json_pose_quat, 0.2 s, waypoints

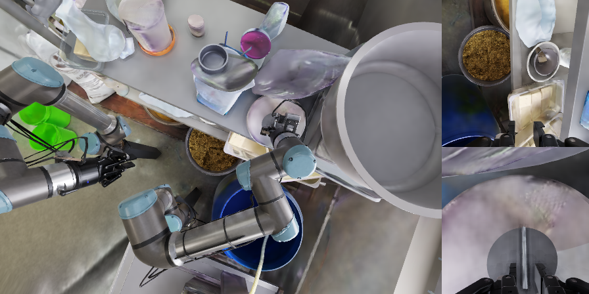R 661 -330 482, 38 24 -89, 53 -85 0, 25. L 213 -55 590, 50 -18 -85, 85 29 44, 25. Camera 413 -270 1187, 6 6 -100, 70 -72 0
{"right": {"position": [0.661, -0.330, 0.482], "rotation": [0.065, -0.935, -0.268, -0.223], "gripper": 0.025}, "left": {"position": [0.213, -0.055, 0.590], "rotation": [0.262, 0.590, 0.758, 0.086], "gripper": 0.025}}

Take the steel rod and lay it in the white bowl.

{"right": {"position": [0.659, -0.331, 0.488]}}
